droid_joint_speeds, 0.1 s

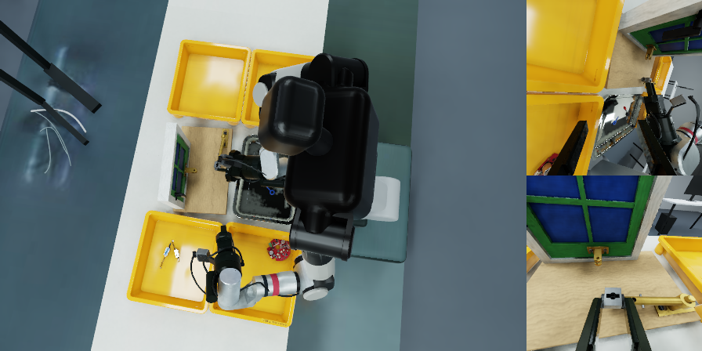R joints -64 -20 95 -94 22 96 22, 336 -17 92, 87 -4 -49, -3 -100 2, 24. L joints -11 23 29 -111 71 97 76, 269 247 144, 23 -67 -71, 24 -67 70, 63. Camera 127 276 1457, 3 -20 -98, -99 -14 0

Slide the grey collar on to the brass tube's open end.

[0.15, -0.03, -0.13, -0.02, 0.13, -0.05, -0.12, 1.00, 0.00, 0.00, 0.00, 0.00, 0.00, 0.00, 0.00, 0.01]
